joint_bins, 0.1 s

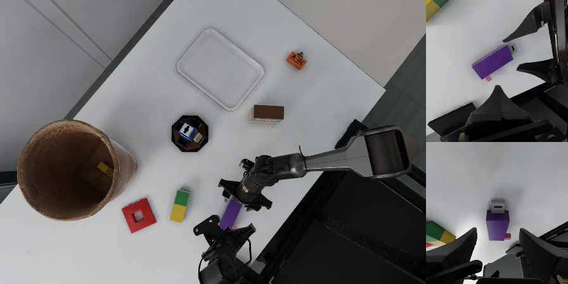R joints 55 113 -67 46 36 91, 194 91 56, -13 50 -86, -97 -26 0, 69. L joints -24 73 -39 -19 58 1, 165 165 117, -5 -26 -96, -27 -93 26, 0. Camera 335 44 938, 5 -6 -100, -77 -64 0

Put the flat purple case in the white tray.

129 132 126 130 126 126 177 128 128 128 128 128 128 0
